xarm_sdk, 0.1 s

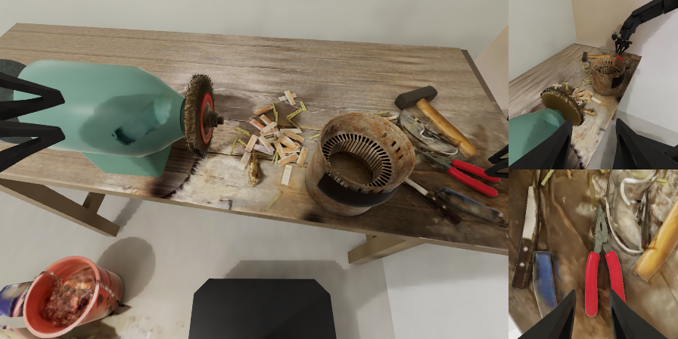R 449 -447 72, 23 27 -93, 79 -62 2, 33. L 365 220 303, 37 -88 -29, -93 -37 -5, 45. Base. Camera 217 26 458, 50 1 -87, 0 -100 -1
right.set_servo_cartesian([449.1, -447.1, 71.8, 179.0, -20.8, 52.3])
right.set_gripper_position(283)
left.set_servo_cartesian([364.7, 220.0, 303.4, -171.3, -72.6, -76.6])
left.set_gripper_position(381)
base.move(0.0, 0.0, 0.0)

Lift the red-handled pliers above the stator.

right.set_servo_cartesian([443.1, -455.3, 63.0, 179.2, -20.5, 52.3])
right.set_gripper_position(289)
left.set_gripper_position(378)
